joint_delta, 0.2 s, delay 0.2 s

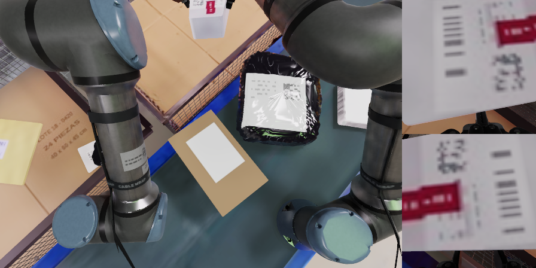R joints -66 -134 -54 -84 101 -57, 739 -57 555, -11 17 -98, 98 -14 -13, 39. L joints -86 -138 -53 -93 59 103, 757 95 526, -18 -52 -83, -98 13 14, 0. Camera 75 -1 1147, 27 4 -96, 5 -100 -2

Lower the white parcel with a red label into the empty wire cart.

R509468509524500510499 L503469510515495510499
